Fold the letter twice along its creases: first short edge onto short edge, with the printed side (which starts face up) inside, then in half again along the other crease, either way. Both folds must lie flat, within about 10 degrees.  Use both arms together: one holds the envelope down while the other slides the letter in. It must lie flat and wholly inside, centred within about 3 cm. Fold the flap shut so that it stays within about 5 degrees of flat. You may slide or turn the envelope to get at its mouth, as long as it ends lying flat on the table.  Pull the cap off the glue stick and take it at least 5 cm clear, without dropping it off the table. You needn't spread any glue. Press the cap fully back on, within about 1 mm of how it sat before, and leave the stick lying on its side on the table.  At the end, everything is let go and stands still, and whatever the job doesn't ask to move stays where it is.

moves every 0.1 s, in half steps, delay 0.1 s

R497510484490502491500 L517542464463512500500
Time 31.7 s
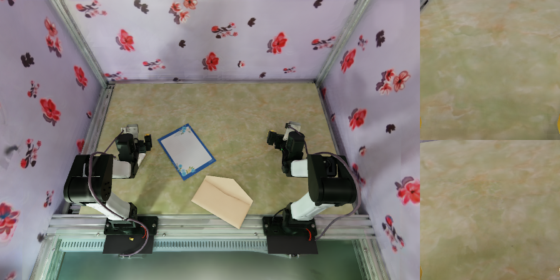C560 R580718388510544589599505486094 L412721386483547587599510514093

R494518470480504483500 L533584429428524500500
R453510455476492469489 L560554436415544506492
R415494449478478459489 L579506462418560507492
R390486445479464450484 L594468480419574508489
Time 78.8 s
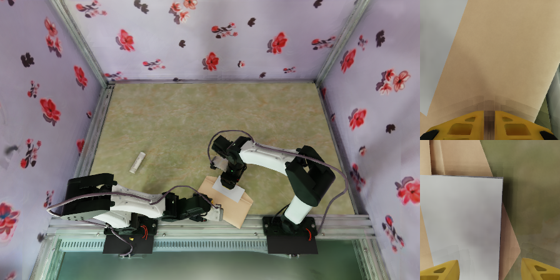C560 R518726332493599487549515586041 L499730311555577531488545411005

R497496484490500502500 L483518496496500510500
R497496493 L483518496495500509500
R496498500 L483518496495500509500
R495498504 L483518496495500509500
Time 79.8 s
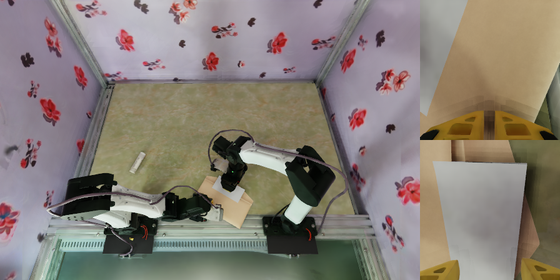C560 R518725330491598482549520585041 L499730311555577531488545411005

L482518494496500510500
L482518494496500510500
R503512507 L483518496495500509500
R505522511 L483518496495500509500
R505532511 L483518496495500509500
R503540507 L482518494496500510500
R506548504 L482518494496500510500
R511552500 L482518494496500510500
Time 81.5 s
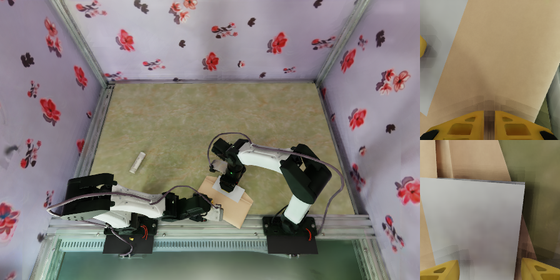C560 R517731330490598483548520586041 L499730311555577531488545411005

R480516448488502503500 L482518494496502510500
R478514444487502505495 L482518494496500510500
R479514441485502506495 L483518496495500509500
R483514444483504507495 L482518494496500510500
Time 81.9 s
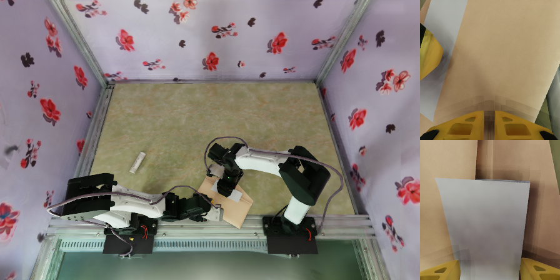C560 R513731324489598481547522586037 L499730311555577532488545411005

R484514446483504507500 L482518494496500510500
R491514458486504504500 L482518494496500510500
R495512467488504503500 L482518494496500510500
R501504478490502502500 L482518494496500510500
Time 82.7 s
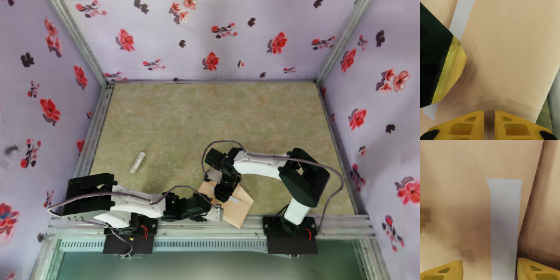C560 R511729319487596475547528584035 L499730311555577532488545411005

R555440579490502507500 L482518494496500510500
R570474598489500505506 L482518494496500510500
R572512587488492503500 L482518494496500510500
R544546527486486497500 L482518494495500509500
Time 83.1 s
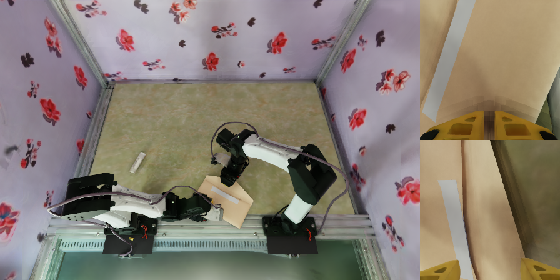C560 R519722337481595477552530580041 L499730311555577532488545411005

R517558484486484497500 L482518494495502509500
R501538471491488499500 L482518494496500510500
R498528475492492501500 L482518494496500510500
R498522486494494502500 L482518494496500510500
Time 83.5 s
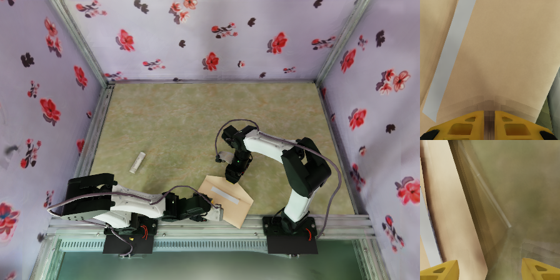C560 R521726336484595472549532581041 L499730311555577532488545411005

R499522487494496502500 L482518494495500509500
R501522487494496501500 L482518494496500510500
R503522486494496501500 L482518494496500510500
R502518488494498501500 L482518494495500509500
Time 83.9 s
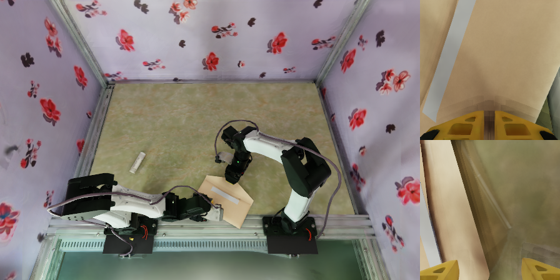C560 R521727336483594472548533581041 L499730311555577532488545411005

R501512491 L482518494496500510500
R498504496 L482518494496500510500
L482518494496500510500
L482518494495500509500
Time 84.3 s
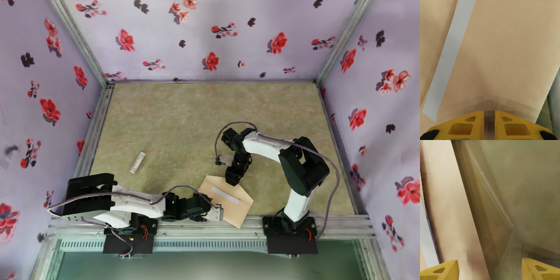C560 R521729335483594470547535581041 L499730311555577532488545411005

L482518494496500510500
L482518494496500510500
R495498489 L482518494495500509500
R489494479 L482518494496500510500
R483488470 L482518494496500510500
R480478467 L482518494495500509500
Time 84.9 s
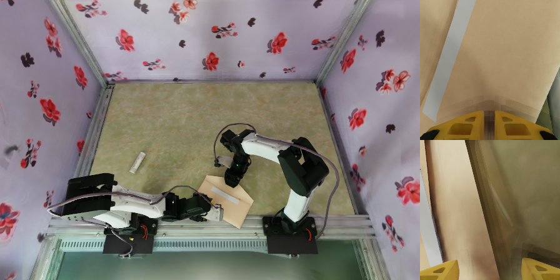C560 R520729331485594468545535582041 L499730311555577532488545411005

R479472470503506501500 L482518494496500510500
R476464469505506502500 L482518494496500510500
R475460467505508502500 L482518494496500510500
R476460464503508503500 L482518494496500510500
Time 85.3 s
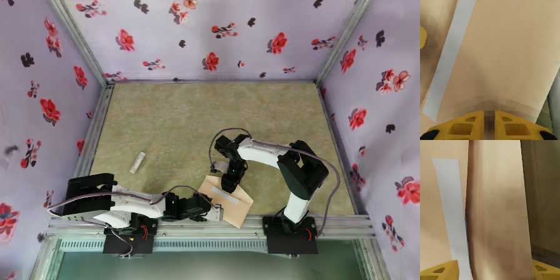C560 R516727326486594468543535583041 L499730311555577532488545411005

R476468458503510501496 L487490495496500510500
R476474454501510502500 L493462494496500510500
R473490453501510502500 L455470480491508525500
R470502456503512503500 L419476467486514534500
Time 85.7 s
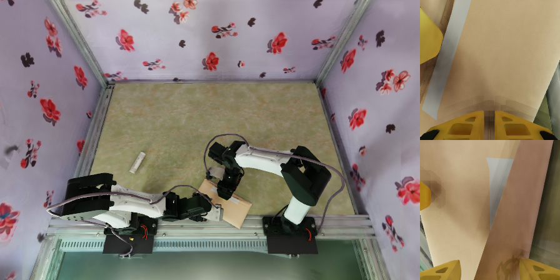C560 R512726317487594467543535583038 L496730310549581531485543411005

R472512471504512505500 L409450495488508518500
R473516483505512507500 L413424531490500502500
R477512501506512508500 L413416567493482483505
R480512509506510508500 L412426583494470476505
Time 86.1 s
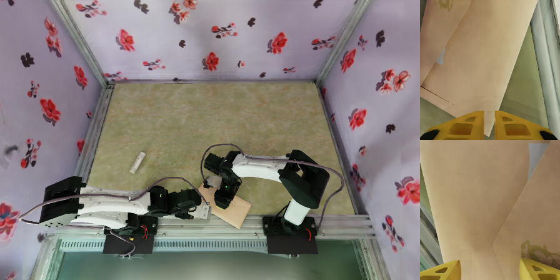C560 R511729312488594467546535582038 L482721315545585528487537408007

R490516507506508508500 L412442585494462470510
R498522505505506507500 L420444588496458465508
R498522505505504507500 L426442592502454458512
R498520505504504505500 L430440597506454454508
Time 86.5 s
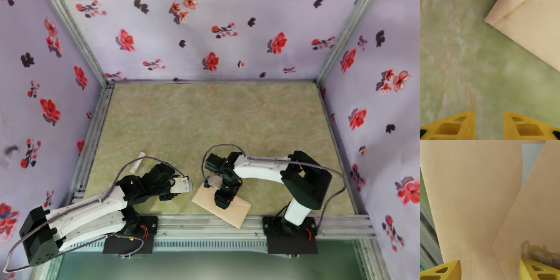C560 R511729312485594468546535582038 L464715332545580541523534409021

R498520505 L428440602512452451511
R498520505 L429436609518452451508
R498520505 L429430613526454450512
R498520505 L425426619533454449508
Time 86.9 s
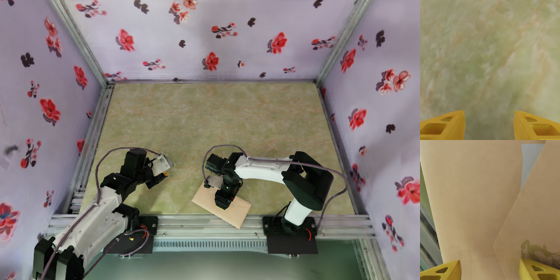C560 R511729312485594469546535582038 L446713347540573556561525425036

R498520505 L413442613532456452510
R498520505 L403456604531458454507
R498520505 L398492563522458460509
R498520505 L397520529516458465506
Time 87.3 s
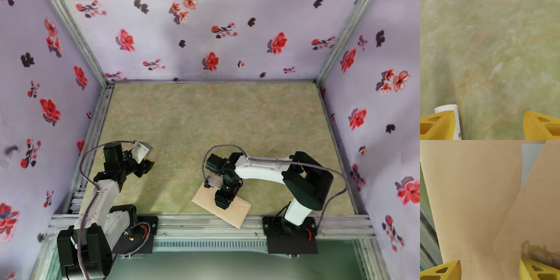C560 R511729312485594469546535582038 L427718358533567567586509449048

R498520505 L428520500514470477500
R498520505 L456504495518482486500
R498520505 L483474512524496496500
R498520505 L492460523527502502500
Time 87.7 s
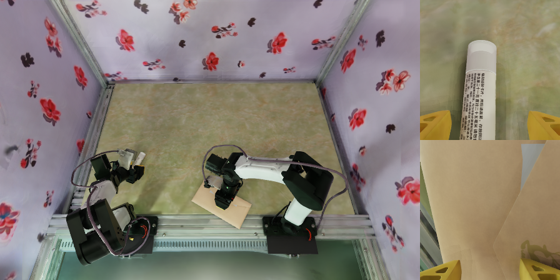C560 R511729312485594469546535582038 L418728352528568568594495466051

R498520505 L494450533528504505500
R498520505 L494450533527504506500
R498520505 L494452531526504504500
R498520505 L493454529524504505500
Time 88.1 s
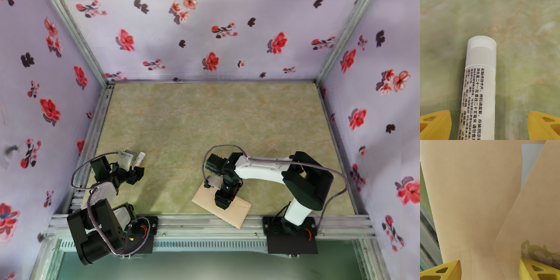C560 R511729312485594469546535582038 L418727353528566570594496465051

R498520505 L494460527521504504500
R498520505 L494470518514502503500
R498520505 L495480513510502502500
R498520505 L495486509
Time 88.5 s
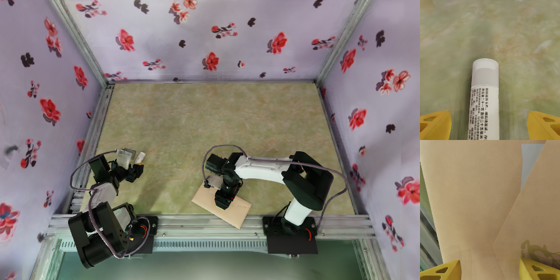C560 R511729312485594469546535582038 L418723355529560574593500464051

R498520505 L496490506
R498520505 L496494506
R498520505 L495494504
R498520505 L497496503
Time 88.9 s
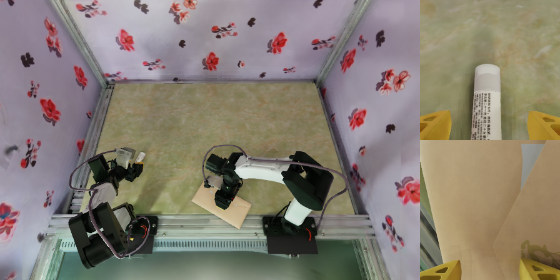C560 R511729312485594469546535582038 L417722356529559575593501463051

R498520505
R498520505
R498520505 L501504497
R498520505 L501504497
R498520505 L501504497
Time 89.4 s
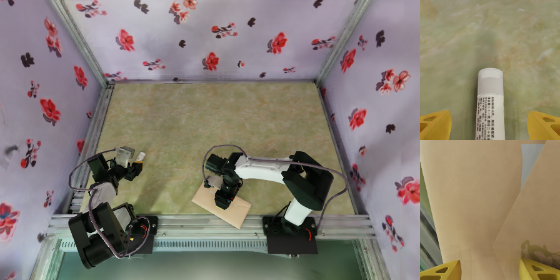C560 R511729312485594469546535582038 L417722356529559576593501463051

R498520505 L501504497
R498520505 L501504497
R498520505 L501504497
R498520505 L501504497
R499486503 L498506510503500503495
R500452500 L493508520509500505495
R470436521515502520500 L494518518509500505495
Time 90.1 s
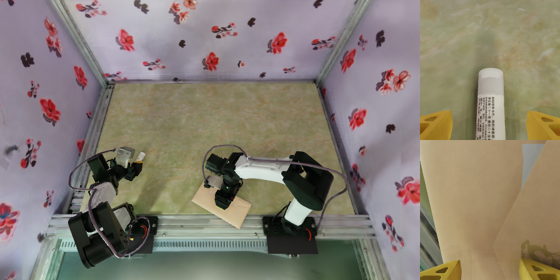C560 R511729312485594469545535582038 L416722357529559576593502463047

R439418546527498538500 L496528510506500504500
R421390569549494575500 L502534499503500501500
R411368581570488603500 L506540493
R426350581586484624506 L507536491497500499495
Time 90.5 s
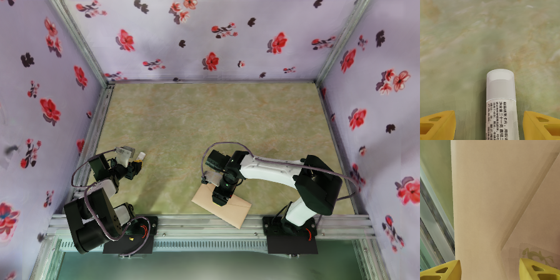C560 R505721315469593479537533587038 L416726359528558576593503463045

R438342583594484634506 L508532488497500499495
R460384580588490615508 L508526488
R476418576579494594500 L509524485497500499500
R478452560555496563500 L508520488
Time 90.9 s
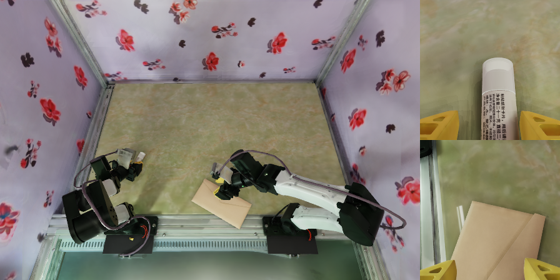C560 R502711323426567504519515597046 L416729359529559576593502463040

R473466549538498543500 L508516488
R466452538529498533500 L508514488
R472452531524500525500 L508514488
R481450528520502522500 L510516487495500498460
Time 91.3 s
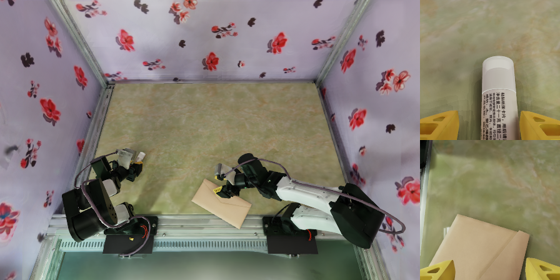C560 R501713326417555510515506599047 L416729359529558576593502463040

R485454526517502519500 L510516487495500498460
R488460523515502515500 L508514488495498498477
R490462522513504514500 L506514489495498498476
R491468519512504512500 L506514489494498496476
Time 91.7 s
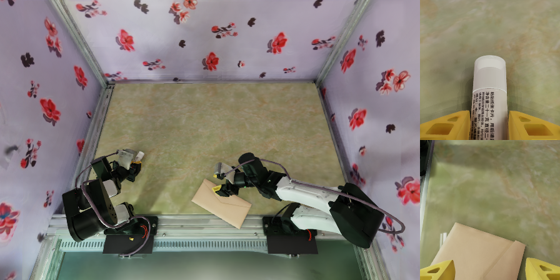C560 R500711327415552511515503599047 L416729359529558577593504463025

R494472516508502509500 L504514490492498497490
R496478510508502508500 L504514490492498497490
R498484505504502505500 L503496488492498497490
R496488502 L503478488492498497490
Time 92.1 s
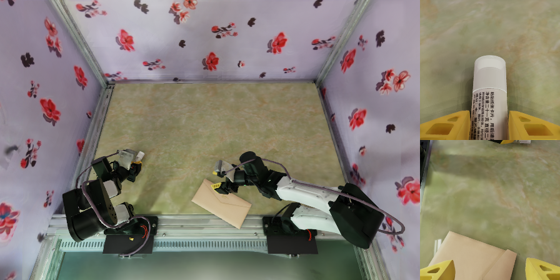C560 R499708329413548514516500599047 L416729359528557577593504463025

R498492501 L527470476486502488490
L546464470484506483490
L580438474503528481490
L603410482523548482490
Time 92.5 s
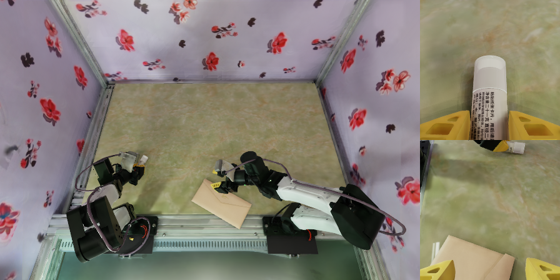C560 R499707329413546514516499599047 L424728352535562570591495459025

L618400487536566478490
L627404481544578475490
L623416478545586472490
L622418476552590474490
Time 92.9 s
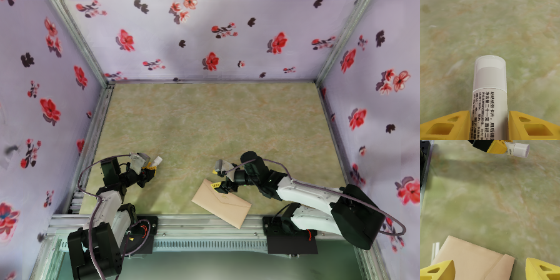C560 R499707329413546514516499599047 L442719347564548560571492430024

L621424479555594472490
L622422481561594470490
L623424482565590468490
L623420489568586465490
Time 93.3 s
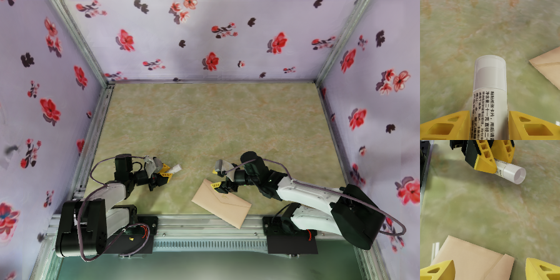C560 R499707329413546515516499599047 L462720339590534526532487406024

L625428486557578465490
L625442482540570466490
L599454482527554471490
L573460487517538478490
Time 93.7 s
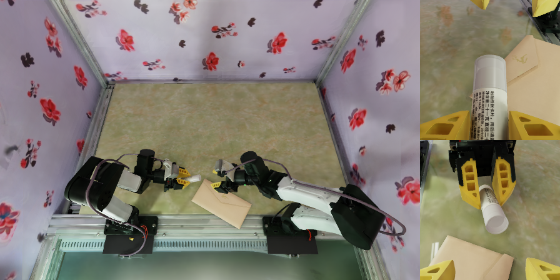C560 R499707330413547515516499599047 L481720331597523491492493401025

L542456506517520480490
L525454518518512481490
L515460520517508484490
L510462519518506486490
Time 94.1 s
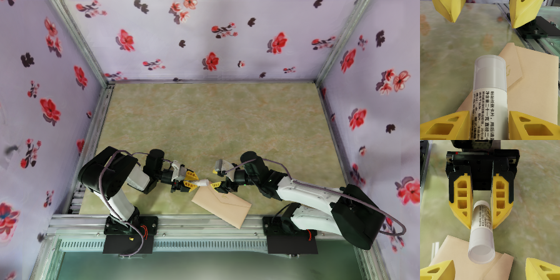C560 R499707330413547515517499599047 L485719329597520485487493401025

L510464519516506487490
L510464518516506487490
L509470516515506489490
L504480509510504493490
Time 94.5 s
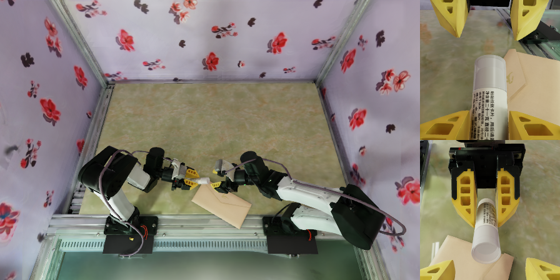C560 R499707330413547515517499599047 L486715331597516484484499401024

L500490504505502496490
L499494503
hold
hold
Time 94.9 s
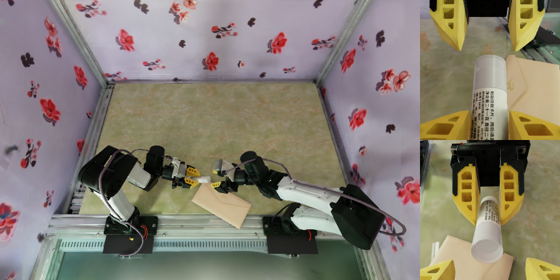C560 R499707330413547515517499599047 L487714331597515483482501402025

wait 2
R480508500500502500495
R461518501500504500495
R450522504
R450522510
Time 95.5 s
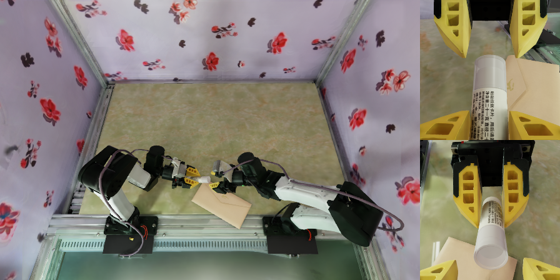C560 R496710328414549514516501599043 L487714331597515483482501402024

R465504515505504507500
R476494515506504508500
R485490511505502507500
R489494505504500505500
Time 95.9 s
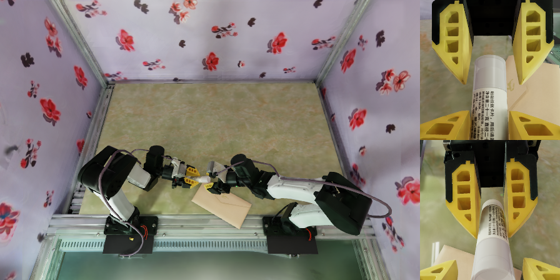C560 R493711330414548516518500598043 L486714331597515483482501402024

R490500502
R492502501
R494504501503500501460
R496502500501500502460
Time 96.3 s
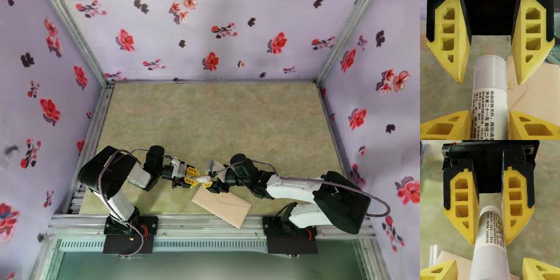C560 R492711330413547516518499598024 L486714331597515483482501402024

R498500501501500502477
R499500498500500500477
R499500498500500500477
hold
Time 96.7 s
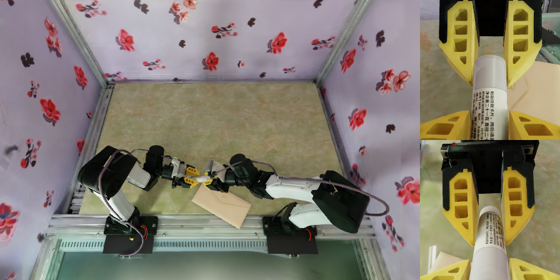C560 R491711331413547517519499598024 L486714331597515483483502402024

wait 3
R501500497 L498502501
R506500498 L498502501499498503490
R509498496499498498490 L494504501
R514496496498498496490 L491506499500500504490
R519494494499498494490 L489508500501500506490
R524494494499500492490 L486510502499500507490
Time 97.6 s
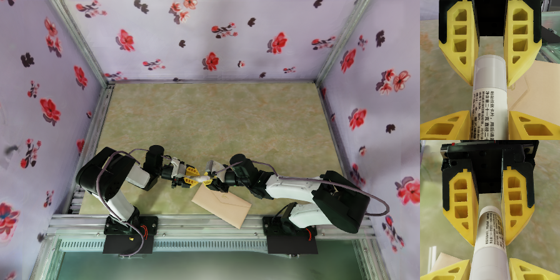C560 R491710331413546517519499598024 L486713331597516483482504402024

R530494494497500493490 L483518501494498507490
R535498490497498493490 L478526499492498506490
R545496483495496493490 L478530494489496505490
R556494478494494496490 L478532494486496504490
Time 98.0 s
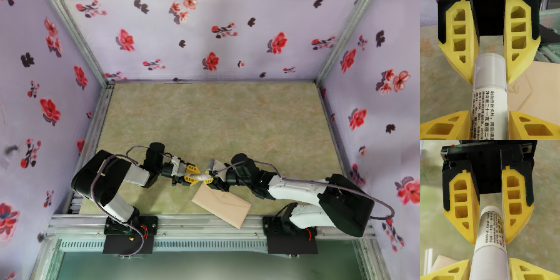C560 R493707331414546520522497598024 L486712333597516483482507402025

R564488473495492498490 L483530490487498501490
R565492470494490496490 L491528484487502501490
R564508471492490491490 L491522484491502499490
R559518470489490489490 L491514484491502499490
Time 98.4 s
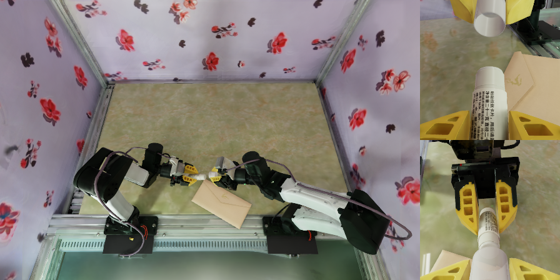C560 R500699331411541522522495597024 L485714334598516485484505401025

R544532470488490488490 L494512485490502498490
R531536471489492489490 L498506490494502496490
R521536474490492491490 L499502494496502495490
R519532479490494491490
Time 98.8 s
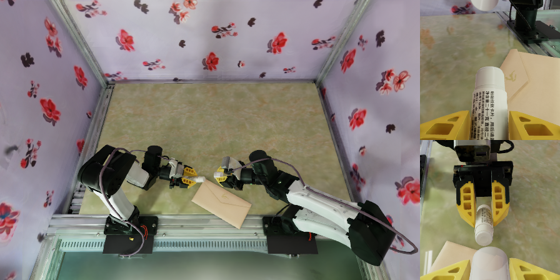C560 R504700330412542520520496598024 L484716332598515484484501401025

R504534483492494492490 L500496500
R491538489493494494490
R472544495493496494490
R459542500 L499504498
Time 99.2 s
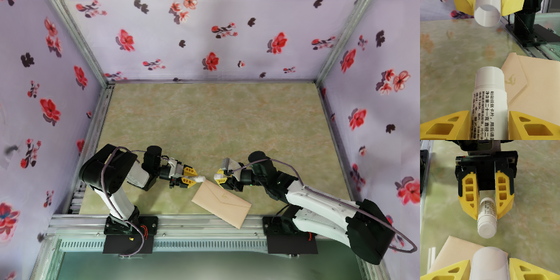C560 R502703329412545517518498598024 L484715332598513483483502401024

R457532507
R463518516502504504490
R477502516504506505490
R487496516504506505490
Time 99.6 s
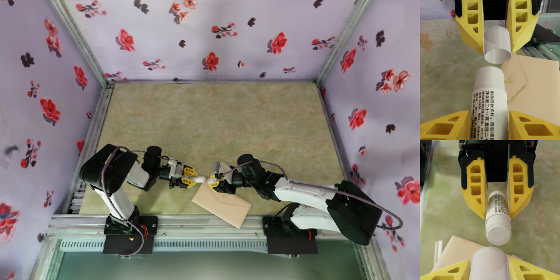C560 R496710328413547514516501599024 L484715332598513483483502401024

R494490511504506505490
R498494510502506504490
R499498507
R501502506
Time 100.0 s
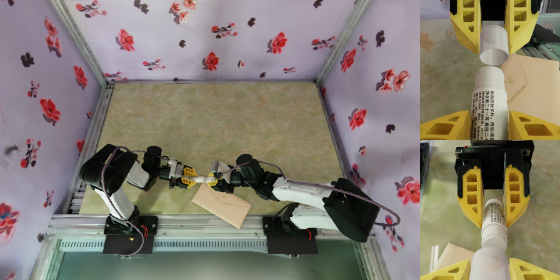C560 R495708329412545516517499599024 L484715332598513483483502401024

R502504504
R501506502
R503506501
R502506499
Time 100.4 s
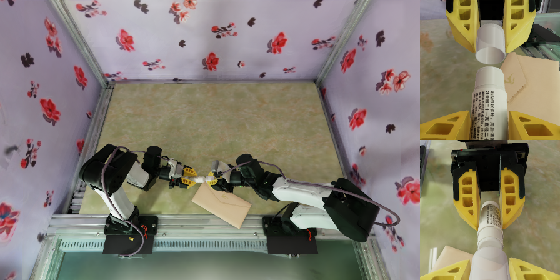C560 R495708330412545517518499598024 L484715332598513483483502401024

R502504499
R502504499
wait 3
R497504499 L503500501
R494506501 L504498500
R490506502 L507498501
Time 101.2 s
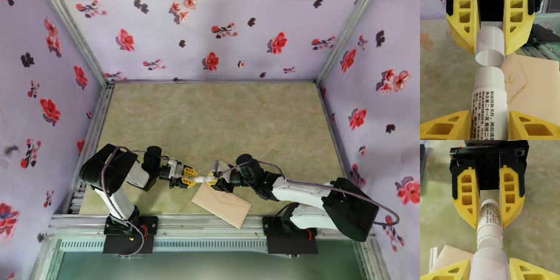C560 R495709330412545517519500598024 L484715332598513483483501401025

R488504503 L507496501
R486500504 L510494502
R484496504 L512494502
R484498504 L515490500
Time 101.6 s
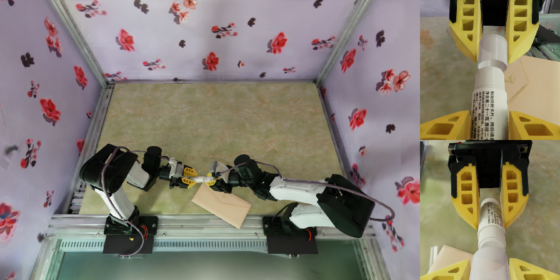C560 R494710330412545517519499598024 L484716332598514484484498401024

R484502503 L516486502507500497490
R480500504 L516486502507500497490
R478500505501500502490 L517484504507500495490
R477498508 L518484506508500492490
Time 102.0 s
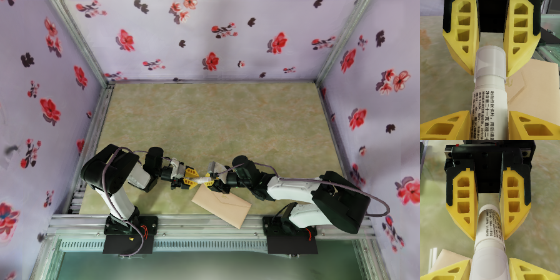C560 R492712330412545516518500598024 L485716331598515484484497401024

R475492508502500506490 L520478507509500490490
R472488510504500509490 L523470508512500488490
R471482513507502510490 L524464510514500487490
R471476513507502510490 L524460511516500487490
